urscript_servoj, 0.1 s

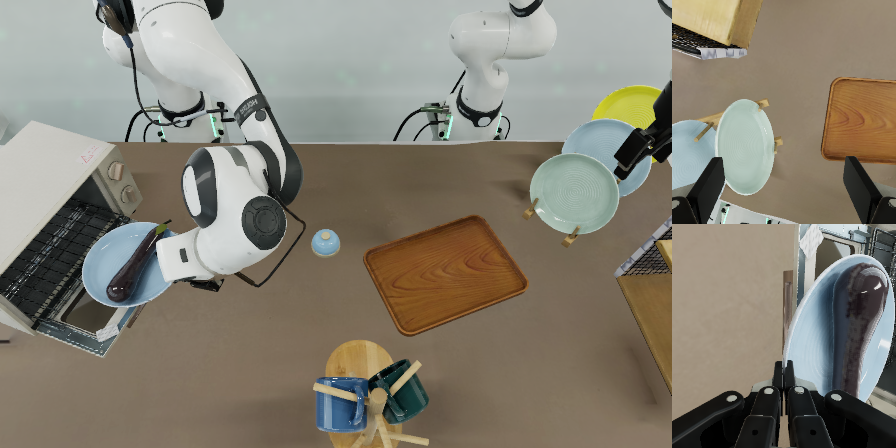R joints 26 34 -7 -80 -24 87 46, 598 -301 119, -21 -57 -80, -27 -75 61, 4. L joints -6 -8 10 -104 1 97 -17, 516 499 317, -1 0 -100, 41 -91 -1, 86. Camera 1052 -30 901, -59 3 -81, 2 100 2
servoj([0.4469, 0.5883, -0.1207, -1.3899, -0.4189, 1.5164, 0.7982]) # right
rq_move(243) # right
servoj([-0.1116, -0.1419, 0.1821, -1.8152, 0.0207, 1.6999, -0.2885]) # left
rq_move(5) # left

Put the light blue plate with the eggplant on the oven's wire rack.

servoj([0.3935, 0.5157, -0.1531, -1.5227, -0.4400, 1.6071, 0.7640]) # right
rq_move(255) # right
